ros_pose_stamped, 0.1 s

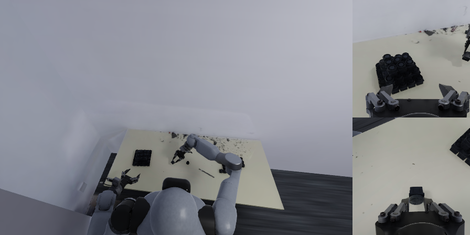R 463 33 54, -28 48 -83, 66 72 19, 28. L 300 319 163, 78 -24 -57, -30 -96 0, 90. Camera -71 4 1266, 65 4 -76, 9 -99 3
right_pose: {position: {x: 0.4626, y: 0.0329, z: 0.0535}, orientation: {x: -0.321, y: -0.902, z: -0.185, w: 0.220}}
right_gripper: {position: 0.0282}
left_pose: {position: {x: 0.3000, y: 0.3189, z: 0.1633}, orientation: {x: 0.877, y: -0.131, z: 0.456, w: 0.071}}
left_gripper: {position: 0.0898}

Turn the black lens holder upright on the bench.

right_pose: {position: {x: 0.4581, y: 0.0328, z: 0.0573}, orientation: {x: -0.266, y: -0.930, z: -0.190, w: 0.167}}
right_gripper: {position: 0.0214}
